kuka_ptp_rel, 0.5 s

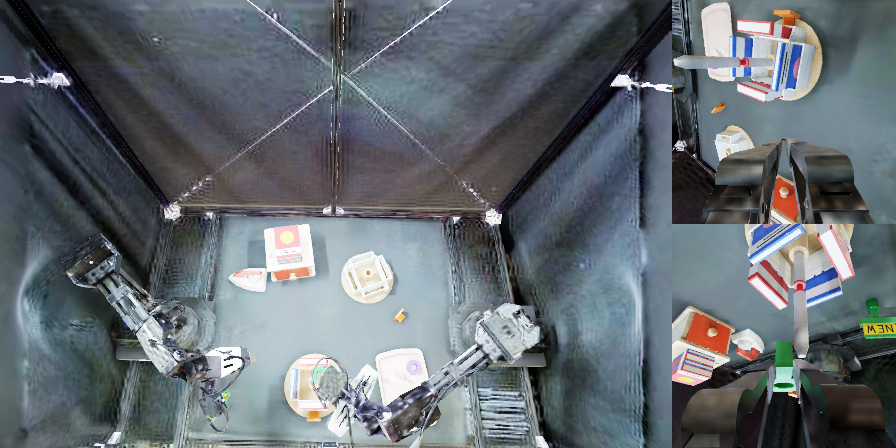R joints 34 14 -19 -37 80 71, -168 -4 286, 37 50 -78, -82 57 -2, 11. L joints -44 -31 38 32 64 25, -108 207 233, 10 -57 -82, -14 80 -58, 0. Camera -224 9 1256, 44 -1 -90, 1 -100 2

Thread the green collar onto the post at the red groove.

R: PTP_REL {A1 -1.29, A2 0.18, A3 1.26, A4 0.97, A5 -4.47, A6 -3.06}
R: GRIP(0.0)
L: PTP_REL {A1 -0.15, A2 -0.03, A3 0.15, A4 0.09, A5 -0.13, A6 -0.27}
